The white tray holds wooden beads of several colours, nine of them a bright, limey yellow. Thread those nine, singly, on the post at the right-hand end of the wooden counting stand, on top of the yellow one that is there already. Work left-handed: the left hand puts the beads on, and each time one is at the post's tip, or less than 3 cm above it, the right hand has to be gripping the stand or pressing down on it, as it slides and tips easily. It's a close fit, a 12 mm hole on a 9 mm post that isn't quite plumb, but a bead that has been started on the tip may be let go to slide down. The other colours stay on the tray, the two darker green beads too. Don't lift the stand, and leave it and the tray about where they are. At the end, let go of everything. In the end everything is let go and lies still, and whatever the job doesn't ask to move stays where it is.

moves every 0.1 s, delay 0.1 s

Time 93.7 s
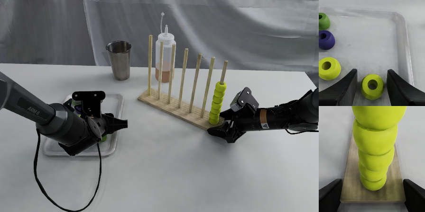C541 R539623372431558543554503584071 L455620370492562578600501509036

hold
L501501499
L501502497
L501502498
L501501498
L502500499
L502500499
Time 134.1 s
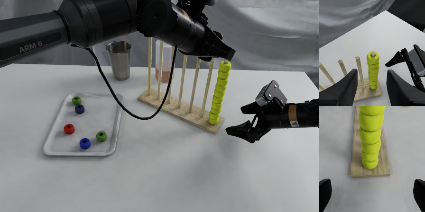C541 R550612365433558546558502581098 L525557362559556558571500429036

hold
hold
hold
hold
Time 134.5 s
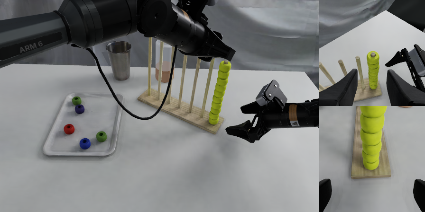C541 R550612365433558546558503581098 L525557362559556558571500429036

hold
hold
hold
hold
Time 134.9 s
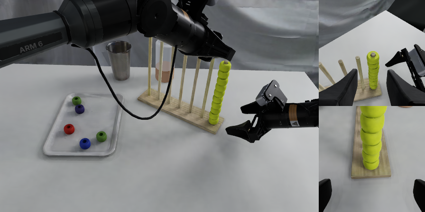C541 R550612365433558546558503581098 L525557362559556558571500429036

hold
hold
hold
hold
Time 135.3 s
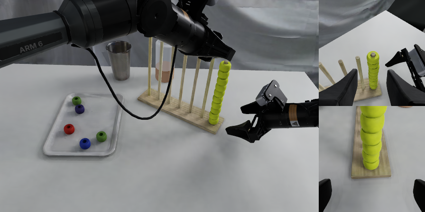C541 R550612365433558546558503581098 L525557362559556558571500429036

hold
hold
hold
hold
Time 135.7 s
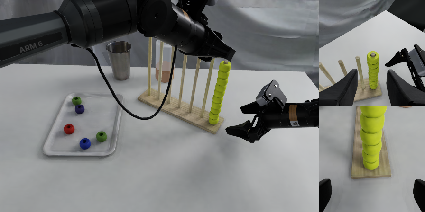C541 R550612365433558546558503581098 L525557362559556558571500429036

done
